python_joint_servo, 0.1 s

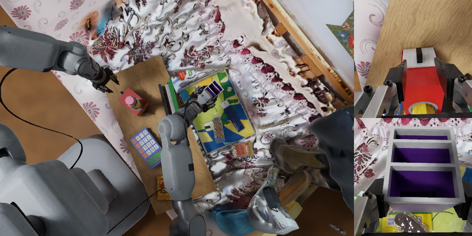R joints -16 71 -38 86 84 -22 61, 644 5 167, 73 5 -68, 6 -100 -1, 57. L joints 102 37 -33 -118 120 -15 -25, 340 267 198, 7 -30 -95, 98 21 0, 34. Camera 438 -45 1390, 2 5 -100, 78 -63 -1
right.servo_j([-0.276, 1.233, -0.663, 1.501, 1.470, -0.381, 1.071])
right.gripper.move(0.057)
left.servo_j([1.774, 0.642, -0.573, -2.052, 2.094, -0.261, -0.437])
left.gripper.move(0.034)

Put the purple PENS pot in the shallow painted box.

right.servo_j([-0.252, 1.301, -0.680, 1.360, 1.440, -0.360, 1.008])
right.gripper.move(0.015)
